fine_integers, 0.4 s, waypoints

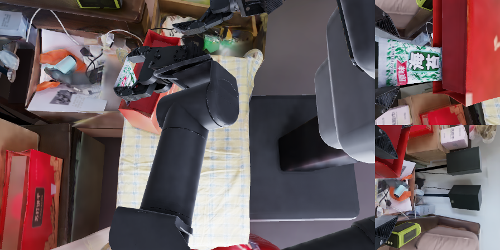R 334 -295 249, 94 1 -33, 1 -100 0, 89. L 440 -94 287, 70 -21 -69, 29 96 0, 77. Camera 285 179 965, 0 -22 -97, -100 -2 0
33415,-29489,24927,-25572,-196,-18160,8936,44047,-9429,28683,3401,23094,-1416,7702

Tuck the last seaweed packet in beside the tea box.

33412,-29491,24914,-25602,-222,-18148,9036,44025,-9387,23204,3387,23182,-1352,7282
